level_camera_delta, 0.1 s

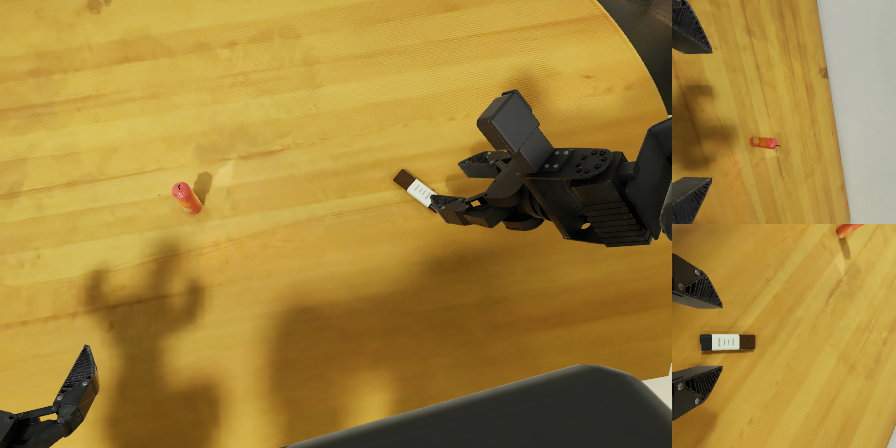R 159 709 288, -44 82 37, 65 0 76, 58. L -309 615 77, 9 56 82, 99 1 -12, 108. Camera 820, 0 95 31, 100 0 0

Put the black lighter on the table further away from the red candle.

done
